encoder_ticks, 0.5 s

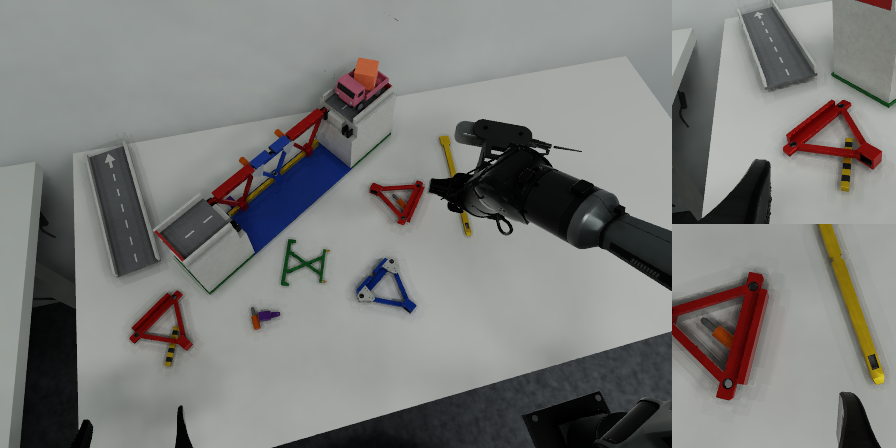R joints 21 95 -64 -23 47 61, 365 -230 131, 38 -17 -91, -45 -89 -2, 30. L joints -2 0 2 -2 22 10, 174 285 144, 93 -5 -36, -11 -98 -16, 100. Camera 98 54 740, 41 -11 -90, -26 -97 0
2288,3126,1322,1787,2586,2744,30,2020,2047,2072,2020,2294,2161,100

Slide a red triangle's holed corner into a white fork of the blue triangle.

2339,3280,1215,1751,2629,2906,29,2020,2047,2072,2020,2294,2161,100
